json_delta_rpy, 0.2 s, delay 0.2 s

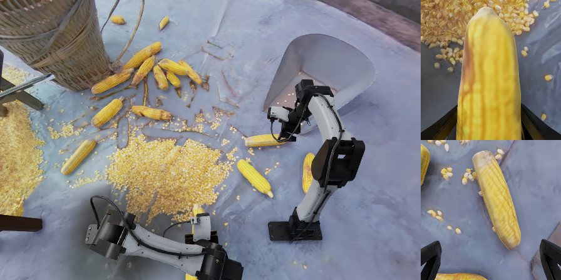R 375 -320 149, 5 27 -96, 97 -23 -1, 98. L -20 14 99, 51 8 -86, 10 -99 -4, 56. Camera -114 -7 930, 50 -2 -87, -2 -100 1

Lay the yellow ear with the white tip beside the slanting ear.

{"right": {"position": {"x": 4.0, "y": 2.6, "z": -6.9}, "rotation": {"roll": -0.1, "pitch": 0.0, "yaw": 3.0}}, "left": {"position": {"x": -26.3, "y": -13.8, "z": -0.6}, "rotation": {"roll": 0.4, "pitch": -0.1, "yaw": -2.9}, "grip": 0.15}}
